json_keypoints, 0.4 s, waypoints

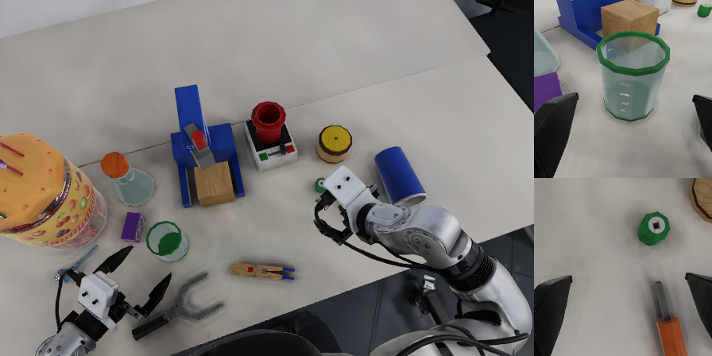R 250 -210 47, 57 17 -80, 37 -93 6, 81. L 262 136 57, 57 -78 -25, -81 -59 1, 80. Camera 90 -20 680, 37 -14 -92, -35 -94 0
{"right": {"points": [181.6, -231.1, 144.0, 231.5, -163.7, 44.5, 268.3, -257.0, 50.5]}, "left": {"points": [193.9, 230.3, 86.7, 221.5, 106.6, 57.3, 302.5, 165.6, 56.3]}}

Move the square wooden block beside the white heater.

{"right": {"points": [210.4, -40.8, 114.4, 312.3, 4.6, 47.6, 308.4, -95.6, 48.8]}, "left": {"points": [193.6, 232.1, 87.8, 221.4, 108.4, 58.5, 302.6, 167.8, 57.6]}}
